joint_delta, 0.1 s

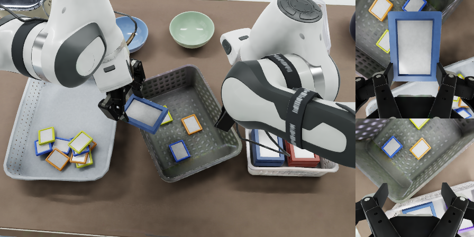R joints 12 -6 21 -130 17 132 -51, 429 -70 145, 4 23 -97, 97 -26 -3, 87. L joints -33 -7 2 -130 -13 123 92, 428 145 136, -7 -17 -98, -92 38 0, 66. Camera 11 -2 858, 48 4 -88, 8 -100 -1

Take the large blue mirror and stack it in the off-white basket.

R515494529499480524594501 L483532476533504511449484
